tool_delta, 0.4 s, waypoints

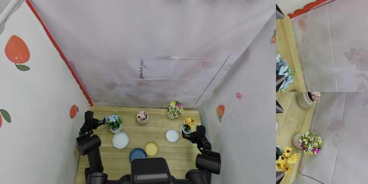R 368 1078 310, -23 56 80, 95 -2 30, 107. L -288 1082 403, 20 56 80, 97 1 -26, 107. Camera 1329, 1 87 49, 100 -1 0

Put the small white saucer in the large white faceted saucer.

R478474512505495493478
